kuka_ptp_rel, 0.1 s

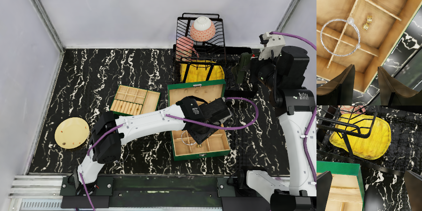R joints -2 61 73 -34 -15 -2, 325 -273 346, 90 23 -37, 23 -97 -5, 84. L joints -71 119 110 -57 -5 -13, 162 -128 137, 22 -33 -92, -83 -55 0, 27. Camera -173 8 942, 51 2 -86, 1 -100 -2

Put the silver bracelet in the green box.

L: GRIP(27.3)
